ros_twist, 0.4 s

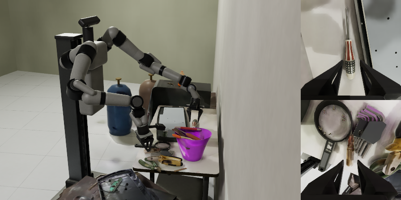R 429 -261 32, 17 10 -98, 61 -79 3, 36. L 576 155 32, 3 -31 -95, -100 -6 -1, 45. Camera 939 -1664 833, -31 89 -34, 94 33 0

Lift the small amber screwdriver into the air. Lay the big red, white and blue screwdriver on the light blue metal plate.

right_twist: {linear: {x: 0.000, y: 0.000, z: -0.034}, angular: {x: 0.03, y: 0.05, z: -0.08}}
right_gripper: {position: 0.033}
left_twist: {linear: {x: 0.000, y: 0.000, z: -0.033}, angular: {x: -0.06, y: 0.01, z: 0.12}}
left_gripper: {position: 0.043}
